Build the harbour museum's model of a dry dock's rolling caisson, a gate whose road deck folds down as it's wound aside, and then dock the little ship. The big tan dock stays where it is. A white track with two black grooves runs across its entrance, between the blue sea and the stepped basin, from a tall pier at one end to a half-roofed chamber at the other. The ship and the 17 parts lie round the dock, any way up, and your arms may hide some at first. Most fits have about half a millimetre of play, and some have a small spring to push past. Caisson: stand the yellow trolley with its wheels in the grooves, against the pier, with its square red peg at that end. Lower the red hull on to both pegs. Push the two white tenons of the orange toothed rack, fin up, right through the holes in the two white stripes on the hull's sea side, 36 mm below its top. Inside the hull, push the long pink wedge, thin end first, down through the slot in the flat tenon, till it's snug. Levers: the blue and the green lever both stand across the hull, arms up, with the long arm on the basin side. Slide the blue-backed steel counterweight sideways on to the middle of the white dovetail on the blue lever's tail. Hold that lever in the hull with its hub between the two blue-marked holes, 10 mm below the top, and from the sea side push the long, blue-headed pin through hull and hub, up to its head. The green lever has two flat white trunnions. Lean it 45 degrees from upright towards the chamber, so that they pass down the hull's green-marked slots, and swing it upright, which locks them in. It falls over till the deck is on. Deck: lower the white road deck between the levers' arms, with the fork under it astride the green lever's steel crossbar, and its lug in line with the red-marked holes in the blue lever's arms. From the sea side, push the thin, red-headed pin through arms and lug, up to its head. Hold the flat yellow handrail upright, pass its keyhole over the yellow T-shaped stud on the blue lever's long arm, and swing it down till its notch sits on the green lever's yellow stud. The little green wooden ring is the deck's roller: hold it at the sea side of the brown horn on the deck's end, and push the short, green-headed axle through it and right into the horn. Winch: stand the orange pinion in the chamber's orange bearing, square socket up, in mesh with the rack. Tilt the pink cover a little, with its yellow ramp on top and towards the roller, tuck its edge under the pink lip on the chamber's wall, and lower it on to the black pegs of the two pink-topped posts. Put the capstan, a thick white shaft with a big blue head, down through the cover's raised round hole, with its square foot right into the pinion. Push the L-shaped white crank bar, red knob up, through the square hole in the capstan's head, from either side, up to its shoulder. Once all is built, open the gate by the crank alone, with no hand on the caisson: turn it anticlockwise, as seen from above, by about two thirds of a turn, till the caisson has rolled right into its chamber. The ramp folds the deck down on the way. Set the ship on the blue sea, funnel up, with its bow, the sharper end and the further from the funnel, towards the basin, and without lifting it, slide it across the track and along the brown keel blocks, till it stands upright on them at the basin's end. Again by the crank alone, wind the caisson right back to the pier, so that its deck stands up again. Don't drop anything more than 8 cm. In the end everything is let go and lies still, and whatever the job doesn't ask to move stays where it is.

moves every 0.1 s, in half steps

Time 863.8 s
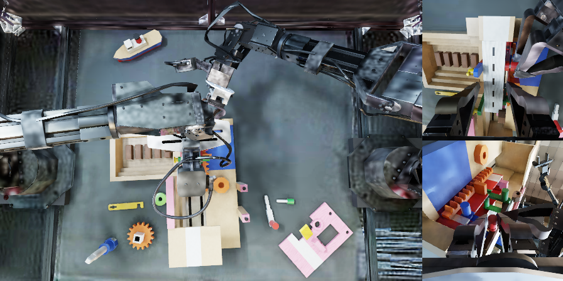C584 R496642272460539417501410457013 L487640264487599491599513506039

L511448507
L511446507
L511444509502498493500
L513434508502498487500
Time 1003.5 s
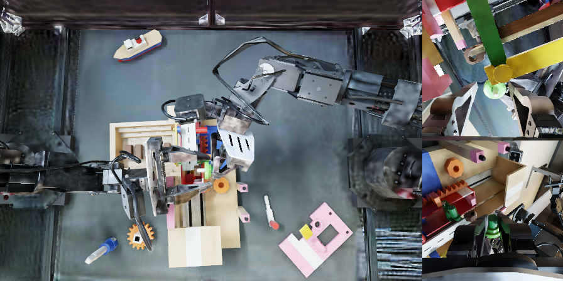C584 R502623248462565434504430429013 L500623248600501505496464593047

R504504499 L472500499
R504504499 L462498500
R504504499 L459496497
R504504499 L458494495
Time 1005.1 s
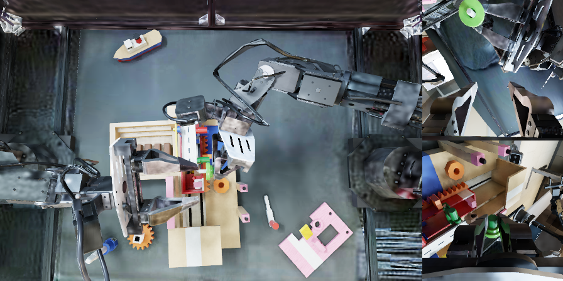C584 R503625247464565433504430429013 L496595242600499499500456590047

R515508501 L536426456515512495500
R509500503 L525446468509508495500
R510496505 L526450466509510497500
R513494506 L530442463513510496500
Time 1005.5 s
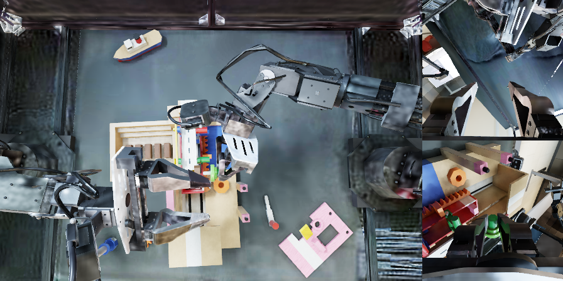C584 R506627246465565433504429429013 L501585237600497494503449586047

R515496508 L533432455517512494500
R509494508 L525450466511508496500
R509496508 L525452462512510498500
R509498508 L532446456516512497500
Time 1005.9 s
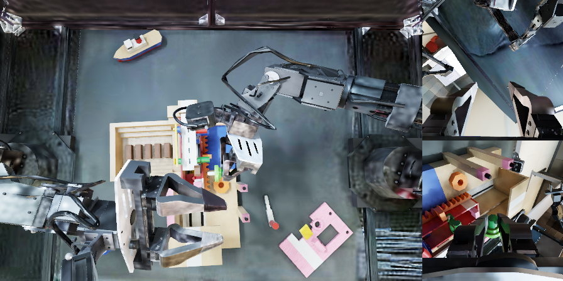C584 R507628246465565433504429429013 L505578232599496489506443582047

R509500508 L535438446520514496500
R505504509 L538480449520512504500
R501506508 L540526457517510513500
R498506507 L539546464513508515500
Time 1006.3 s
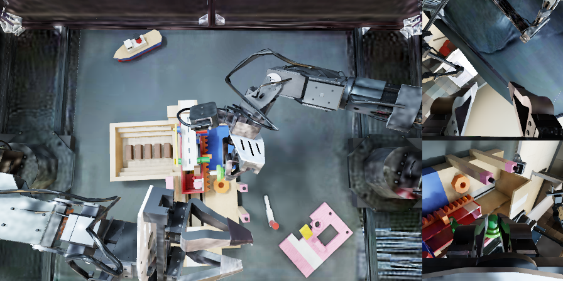C584 R509630247465565433505430429013 L511575224598500482513433573047

R496510508 L528556476510504516500
R496514506 L520562483508504516500
R496518508 L516572486502502518500
R498514507 L511550490502502512500
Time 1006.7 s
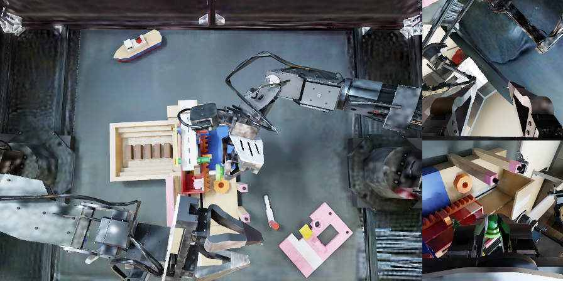C584 R508633247464565433505430429013 L516587221597512481522431569047

R498516507 L503554491501502516500
R497516505 L496564489503504522500
R497516505 L496570487503504522500
R497514505 L496558489502504518500
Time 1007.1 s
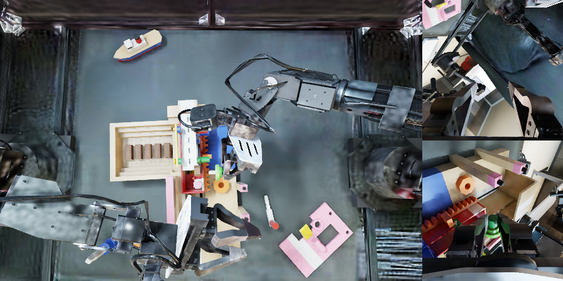C584 R508635247464565433505430429013 L516597220595523480531433567047

R497510505 L492546490502504518500
R499508504 L488540489502504518500
R499506504 L489532491503504516500
R499506504 L489526493502502512500
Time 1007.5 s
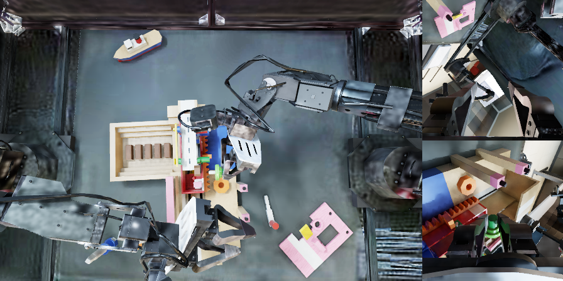C584 R508636247464565433505430429013 L515604219592532478538435565047

R499506504 L492522494499502511500
R499506504 L492520494499502511500
R499506504 L492520494501502510500
R497504505 L492520496501500510500
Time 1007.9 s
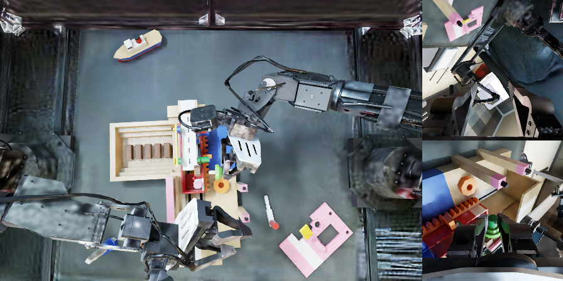C584 R508637247464565433505430429013 L514607218590537476543436564047

R497504505 L495516497501500508500
R499504504 L496510499
R499502504 L498504501
R497502505
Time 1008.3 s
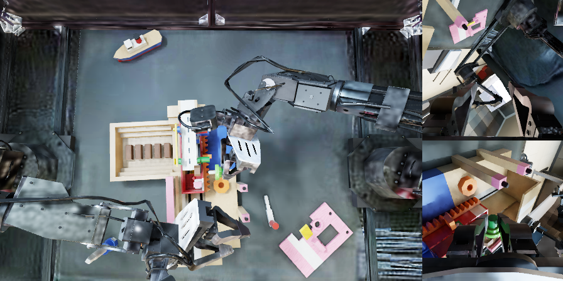C584 R508637247464565433505430429013 L513609217589540476545437564047

R499502504
R499502504
R499500504
R499500504
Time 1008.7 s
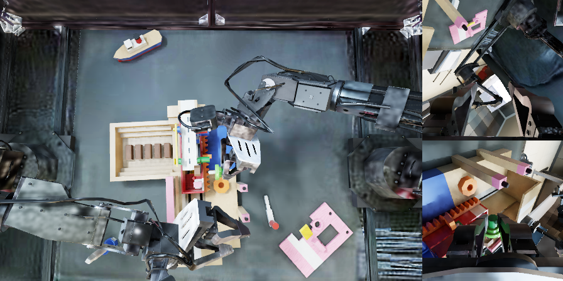C584 R508637247464565433505430429013 L513609218589540476545437563047

hold
R497500505
R499500504
R497500505
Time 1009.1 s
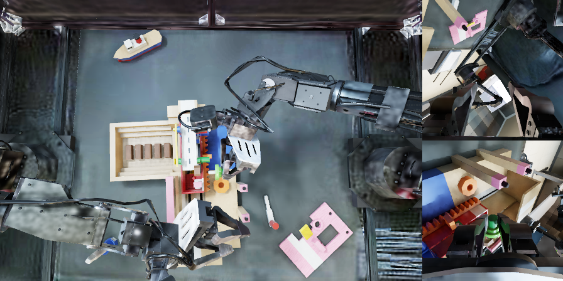C584 R508637247464565433505430429013 L513609218589540477545437563047

R499502504
R499502504
R497500505 L483512493501504516500
L466522488504508530500
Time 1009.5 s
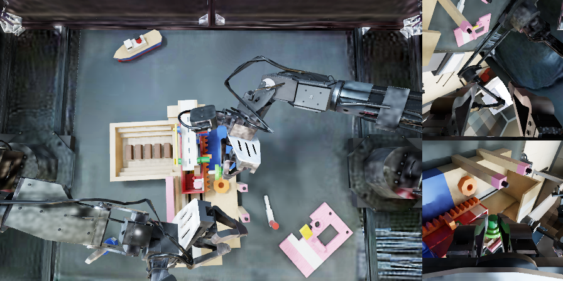C584 R508637247464565433505430429013 L512611218587543476547438563047

L454514482508512537500
L447496480511516534500
R499502504 L440500478517520530500
L437510477518524530500
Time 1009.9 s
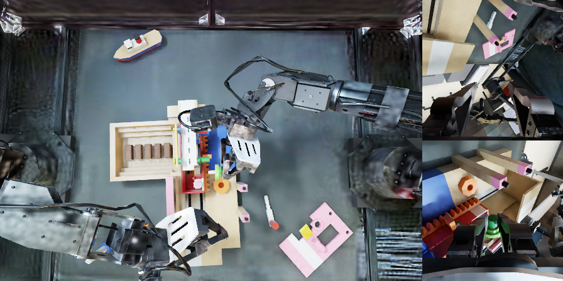C584 R508637247464565433505430429013 L502618215570567474569448551047

L435518475518526528500
L431524477516528528500
L427524478513528527500
L423524479512528530500
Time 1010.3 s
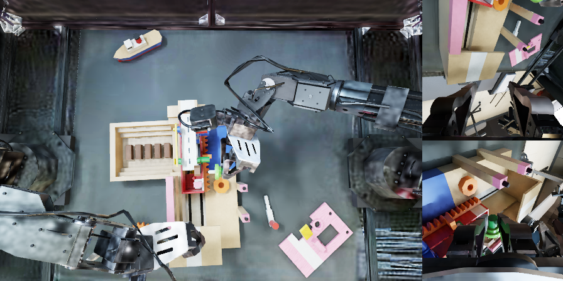C584 R508637247464565433504430429013 L490624212551581472585458533047

L420524481512530530500
L418526483512530530500
L415522484510530530500
L411518488510532530500
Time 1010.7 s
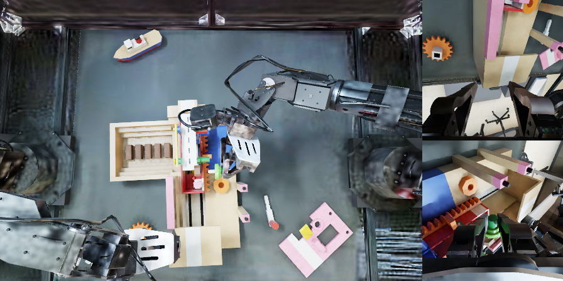C584 R508637247463565433504430429013 L478629210533590472594470516047

L410516490508532531500
L410514490508532531500
L415526493506530530500
L420542493506530530500
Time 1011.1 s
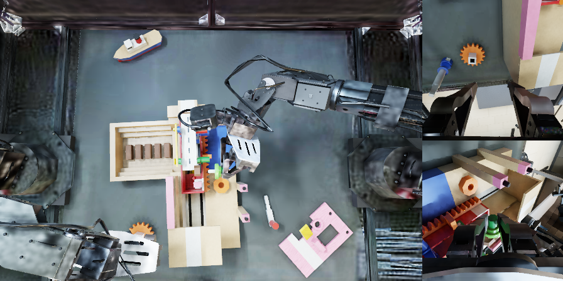C584 R508637247463565433504430429013 L463634209509596474599489493047

L445532493503522520500
L460546494501514515500
L468558494499510511500
L477554495501508508500
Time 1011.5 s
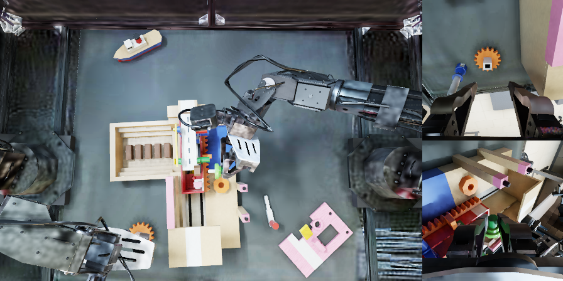C584 R508637247463565433504430429013 L457642209500597475599497485047

L484548495500504506500
L488544496
L488540496
L490530495
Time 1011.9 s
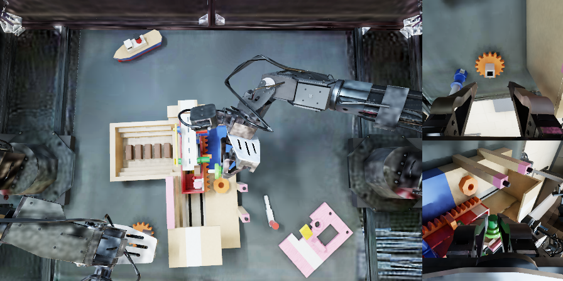C584 R508637247463565433504430429013 L456650209498597476599498484047

L490526495
L489522493
L490520495
L490520495
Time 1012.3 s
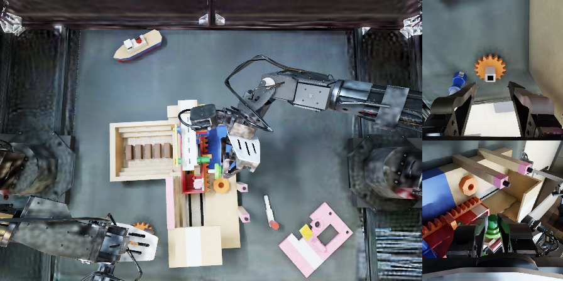C584 R508637247463565433504430429013 L456653208498597475599498484047

L490516495
L491516492
L491516492
L489514493
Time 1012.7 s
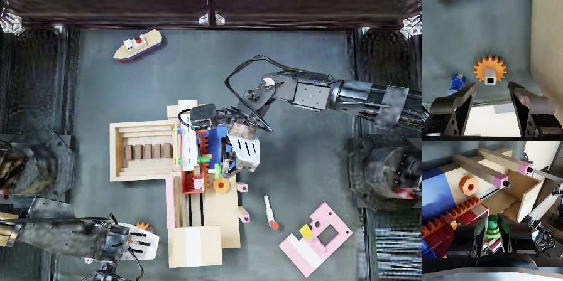C584 R508637247463565433504430429013 L456655208498597475599498485047

L490508495
L492504494
L491504497
L491502497
L491502497
L492502496
L491502497
L491502497
L492502496
L492502496
L491502497
L491502497
L491502497
R496502499 L491502497
R491504497499500503490 L492502496
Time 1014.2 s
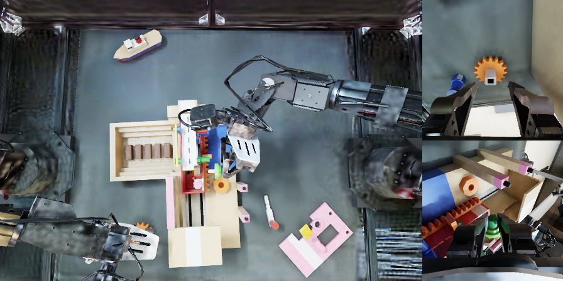C584 R508638247463565433504430429013 L455656208498597475599498484047

R486504496 L492502496
R485500494 L495502497
R485498494501500504490 L495502497
R485496494 L497502499
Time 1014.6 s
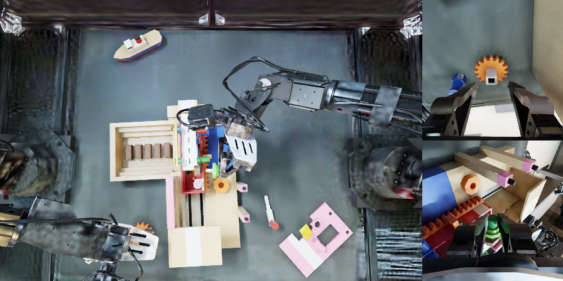C584 R506639248462565434504430429013 L455656207498597475599498484047

R487496492 L497502499
R491494492 L496500499
R494494494 L496500499
R494492496
R494492496
R494492494
R494494496
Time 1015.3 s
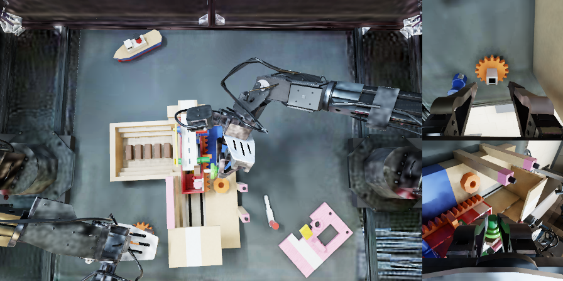C584 R505639248462565434504430429013 L455656207497597475599499484047

R494494496
R497496497
R497494497
R497494497
R497494497
R497494497
R499496496
R499496496
R499498496
R497496499
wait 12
R498500501500498500490
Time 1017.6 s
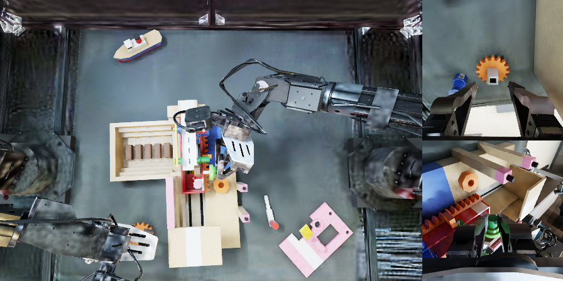C584 R505639247462564434505430429013 L454656207497597475599499484047

hold
hold
hold
hold
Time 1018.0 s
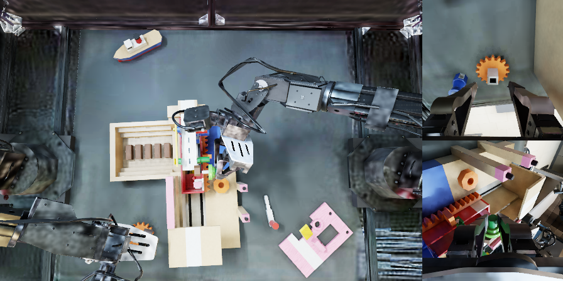C584 R504638247462564433506430429013 L454656207497597475599499484047

hold
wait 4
R498498501
hold
R496500501
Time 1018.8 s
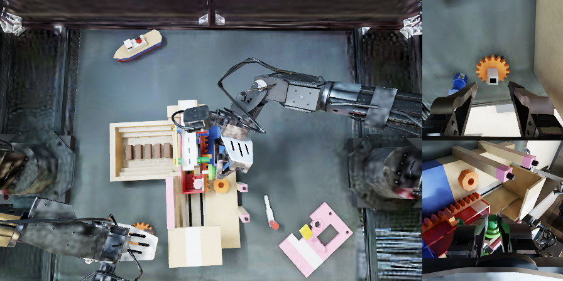C584 R504638247462564433506430429013 L454656207497597475599499484047

R497502499
R496500499
R497500497
R497498497
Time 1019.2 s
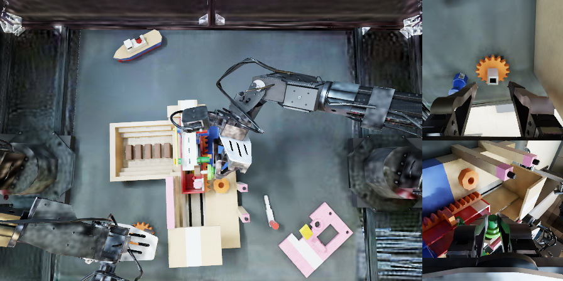C584 R504638247462564433506430429013 L454656207497597475599499484047

R497498497
R496498501
R496502499
hold
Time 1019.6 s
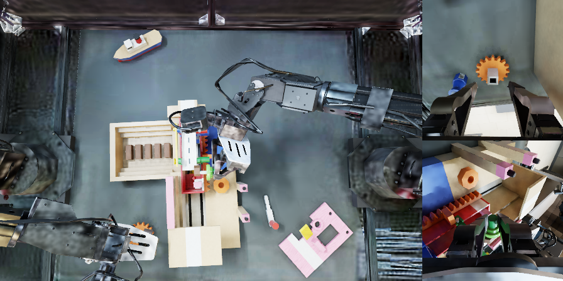C584 R503638247463564433507430429013 L454656207497597475599499484047

hold
hold
hold
hold
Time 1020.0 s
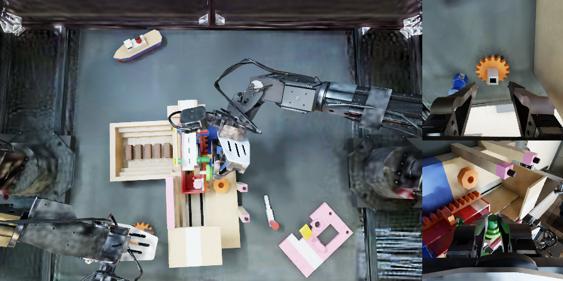C584 R503638247463564433506430429013 L454656207497597475599499484047

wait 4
R500500500
R498500501
R496500501
hold
R496500499
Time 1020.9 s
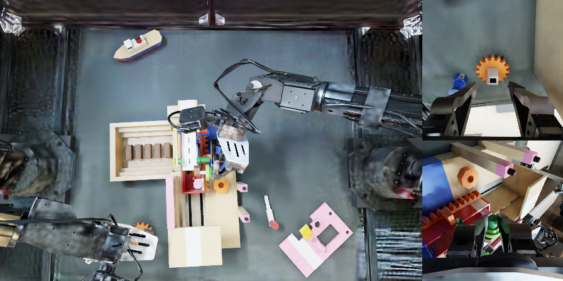C584 R503639247463564433506430429013 L454656207497597475599499484047

R495498497
R496498499
R497498499
R496500499
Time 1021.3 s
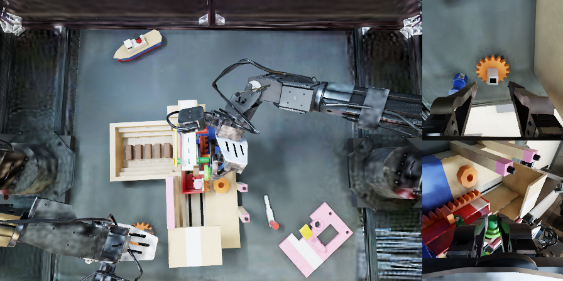C584 R502638247463564433506430429013 L454656207497597475599499484047

R496500501
hold
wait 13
R497500499
R496500499
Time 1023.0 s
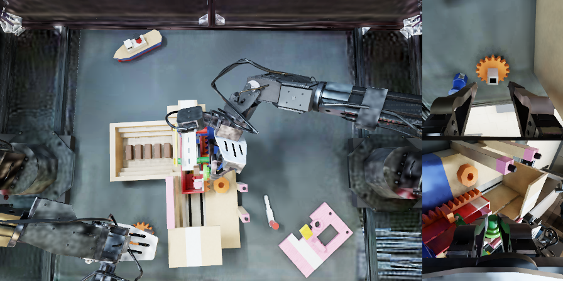C584 R501638247463564433506430429013 L454656207497597475599499484047

R491500499
R491500499
R494502500
hold
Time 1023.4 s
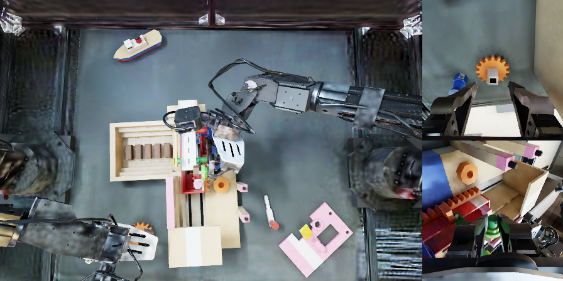C584 R500638247463564433506430429013 L454656207497597475599499484047

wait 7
R498500501
R496498499
R493500498
R491500499
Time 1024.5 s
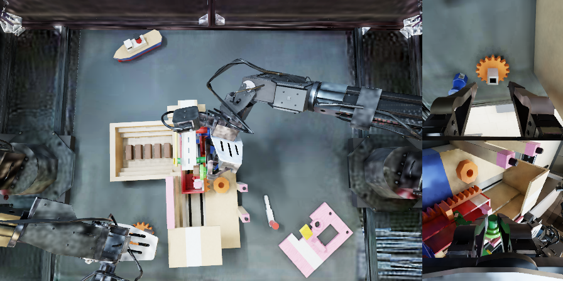C584 R499638247463564433506430429013 L454656207497597475599499484047

R496500499
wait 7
R496498499
R496498499
R493500498
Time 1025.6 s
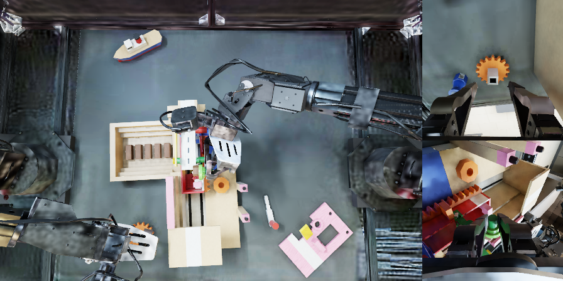C584 R499638247463564433506430429013 L454656207497597475599499484047

R493500498
R493498498
R494500500
R493500498
R494500500
R494500500
R494500500
R494500500
R494500500
R494500500
R494500500
R494500500
R494500500
R494500500
R494500500
R494500500
R497500499501500502514
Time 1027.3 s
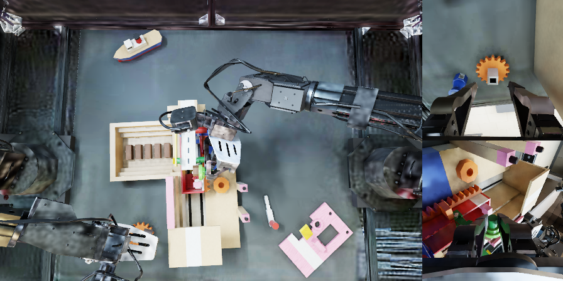C584 R499638247464565433506430429014 L454656207497597475599499484047

R500500500500500500514
R500500500500500500511
hold
hold
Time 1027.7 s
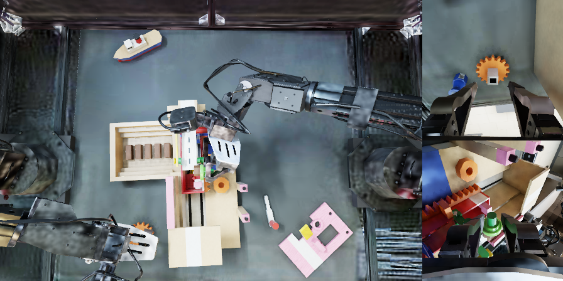C584 R498638247463565433506430429025 L454656207497597475599499484047

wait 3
L499512498500500500495
L500520494500500500495
L498528494
L496528493
